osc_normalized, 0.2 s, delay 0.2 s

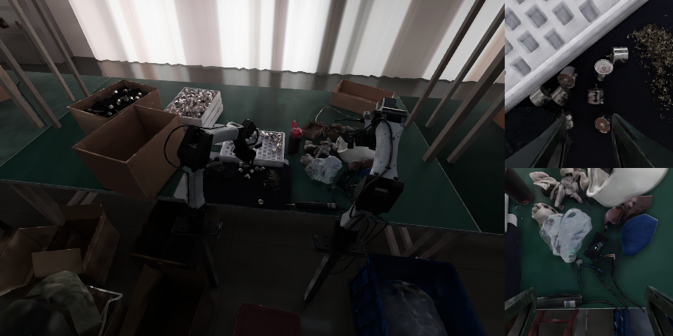R 275 -348 305, 48 0 -88, 0 -100 0, 98. L 347 126 92, 23 -19 -95, -59 -81 1, 42. Camera -490 0 918, 69 9 -72, 13 -99 0

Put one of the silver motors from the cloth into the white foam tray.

[0.000, 0.000, 0.000, 0.000, 0.000, 0.000, -1.00, 0.001, 0.003, -0.005, 0.004, 0.005, -0.004, 0.17]
